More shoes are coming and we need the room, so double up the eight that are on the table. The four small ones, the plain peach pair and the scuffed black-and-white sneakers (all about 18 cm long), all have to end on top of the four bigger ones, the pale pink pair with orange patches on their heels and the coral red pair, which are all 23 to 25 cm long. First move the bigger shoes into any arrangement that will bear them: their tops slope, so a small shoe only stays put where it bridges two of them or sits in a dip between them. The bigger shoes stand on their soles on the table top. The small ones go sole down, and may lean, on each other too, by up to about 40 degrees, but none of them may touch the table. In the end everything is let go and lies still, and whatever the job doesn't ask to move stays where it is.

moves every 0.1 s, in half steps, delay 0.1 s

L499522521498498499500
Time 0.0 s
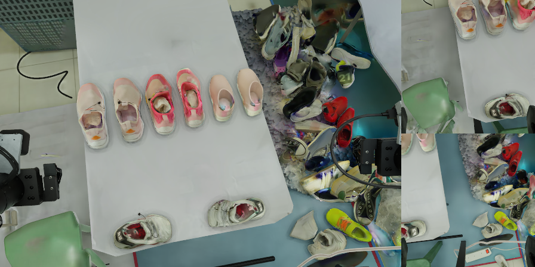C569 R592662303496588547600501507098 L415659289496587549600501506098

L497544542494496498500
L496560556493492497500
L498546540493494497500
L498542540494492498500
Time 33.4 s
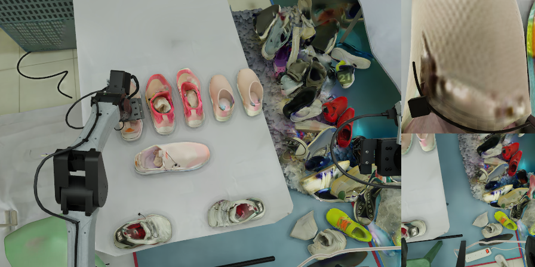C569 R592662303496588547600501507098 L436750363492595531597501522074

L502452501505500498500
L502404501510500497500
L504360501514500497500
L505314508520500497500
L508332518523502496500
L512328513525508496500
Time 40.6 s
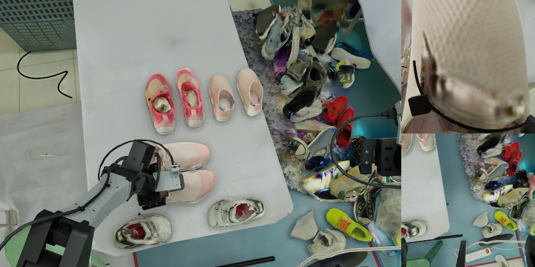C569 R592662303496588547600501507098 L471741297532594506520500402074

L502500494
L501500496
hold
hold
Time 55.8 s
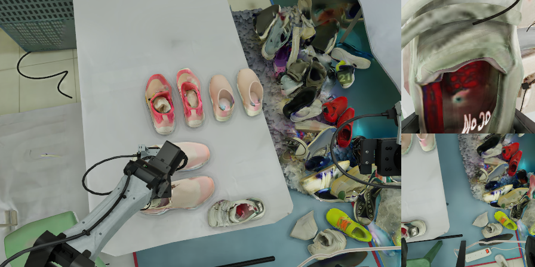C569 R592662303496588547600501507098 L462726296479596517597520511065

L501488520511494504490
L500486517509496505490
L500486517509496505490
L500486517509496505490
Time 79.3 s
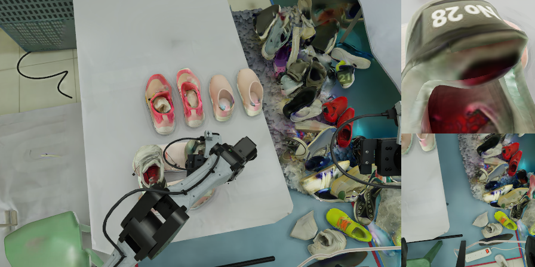C569 R592662303496588547600501507098 L497744318461586532592539508074

L492468527514496503490
L492468527512496502490
L492468527512496502490
L492468527513496500490
L493470525512496502490
L493470525512496502490
L493470525512496502490
L492474521512496502490
L489478517512496502490
L487480517512496502490
L483486511511496504490
L483490511511496504490
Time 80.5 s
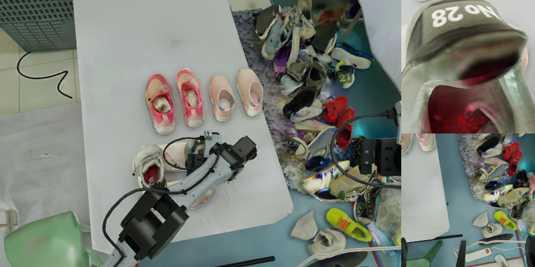C569 R592662303496588547600501507098 L496745318461586532592539509074

L483486511511496504490
L486486514512496502490
L486488514512496502490
L488486515512496502490
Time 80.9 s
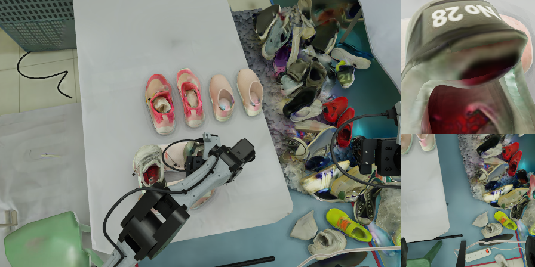C569 R592662303496588547600501507098 L495747317460586532592539509074

L500500500500500500490
L500500500
hold
hold
L499500502500500500525
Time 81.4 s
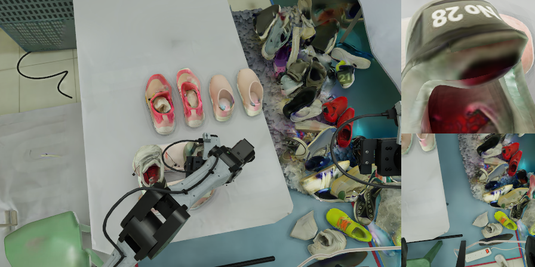C569 R592662303496588547600501507098 L495747317460586532592539509074

L499500502500500500525
L497498501502500501514
hold
hold
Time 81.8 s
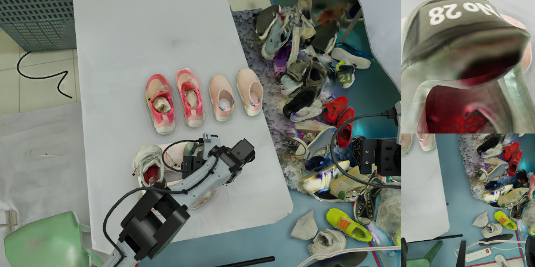C569 R592662303496588547600501507098 L496747317461586533592538509097

L496498500
R484516513 L508472490
R469532525504498501500 L520446480
R460548532 L532422478
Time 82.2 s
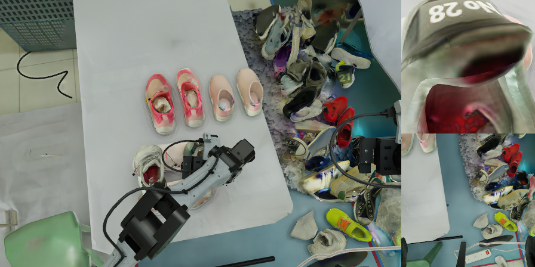C569 R589664306494587548600502509098 L494746315458586530591542508097

R473536515 L541426494509498493500
R475532514503504499500 L543414499512498490500
R472536524504504500500 L535398498510496491500
R462546527504504500500 L538382495511496489500
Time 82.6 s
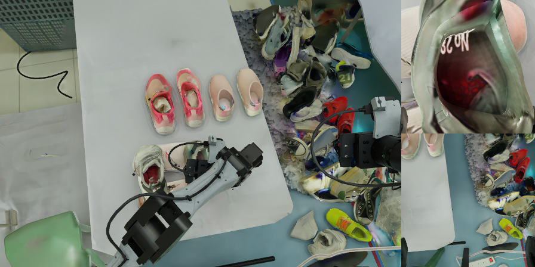C569 R583671311492587549599502511098 L498739311456585528590544506097

R462546528504504500500 L516382497514498484500
R462548528503506499500 L489386496515498482500
R464550529503506499500 L460388492514498484500
R465556532500506500500 L444402490512500485500
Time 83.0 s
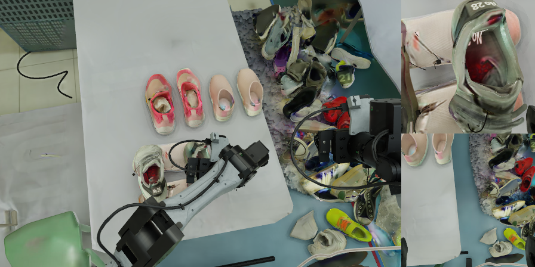C569 R575677316491584554599502513098 L498724309461586532592539508097

R464562534498506499500 L431418489509500488500
R464564534498504499500 L425424489505500491500
R478548519 L449444494505502493500
R478546519499506497500 L452444493505502491500
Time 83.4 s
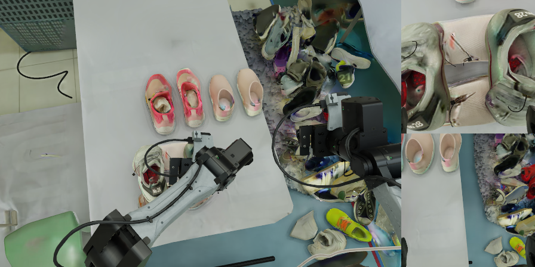C569 R569685322490583554599503514098 L488714307465587535594534510097

R471546527 L443444487503504491500
R462558533501504498500 L430436482503502491500
R480550520 L450442492505502491500
R480550518497504497500 L450444490507504492500
